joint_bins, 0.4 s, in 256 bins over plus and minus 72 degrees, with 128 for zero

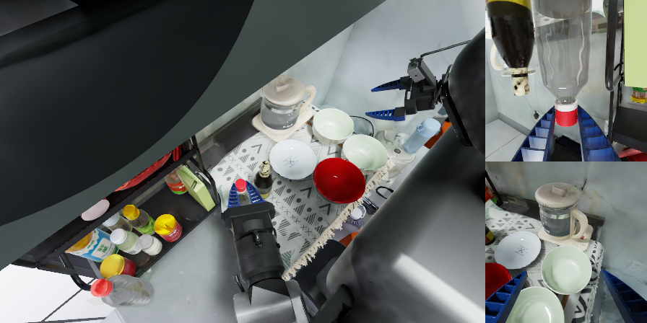R joints 46 -37 -48 -125 74 -58 34, 250 -409 218, 77 32 -55, 39 -92 1, 102. L joints 28 30 -23 -142 -163 -18 98, 327 77 204, 84 -50 -21, 51 86 0, 28. Camera 130 255 771, 37 -35 -86, -68 -73 0

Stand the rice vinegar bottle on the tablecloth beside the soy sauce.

128 128 128 128 128 128 128 255 127 126 127 132 132 130 135 41
